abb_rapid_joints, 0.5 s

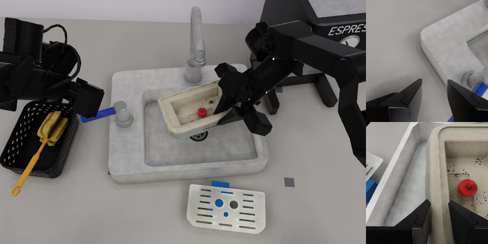R joints 18 139 107 -65 -44 -96, 379 -75 104, -29 62 -73, 92 38 -3, 21. L joints -8 93 58 -16 13 14, 406 239 158, 54 -27 -80, -44 -90 1, 30. Camera -4 -6 710, 52 2 -85, 4 -100 0
T_ROB_R: MoveAbsJ [17.5,139.3,107.2,-65.3,-43.5,-95.5], vmax, fine, tool0;
T_ROB_R: g_MoveTo 21.0;
T_ROB_L: MoveAbsJ [-8.0,92.7,57.9,-16.2,13.1,14.4], vmax, fine, tool0;
T_ROB_L: g_MoveTo 30.0;

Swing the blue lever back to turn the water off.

T_ROB_R: g_MoveTo 0.0;
T_ROB_L: MoveAbsJ [-8.5,97.4,54.0,-7.3,12.3,13.3], vmax, fine, tool0;
T_ROB_L: g_MoveTo 30.3;
